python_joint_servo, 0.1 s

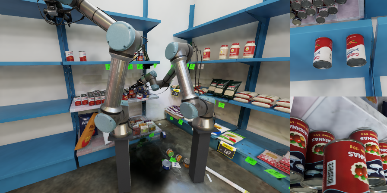R joints 114 -64 110 -188 -61 -20, 539 217 535, 44 72 -53, -85 52 0, 53. L joints 160 -105 70 -94 -137 43, 199 656 1051, 84 14 -53, -17 99 0, 66. Camera -771 231 794, 96 -12 -26, -13 -99 -1
right.servo_j([1.987, -1.122, 1.923, -3.285, -1.065, -0.357])
right.gripper.move(0.053)
left.servo_j([2.791, -1.839, 1.229, -1.635, -2.400, 0.744])
left.gripper.move(0.066)

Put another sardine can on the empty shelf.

right.servo_j([1.938, -1.280, 1.988, -3.178, -1.027, -0.391])
right.gripper.move(0.022)
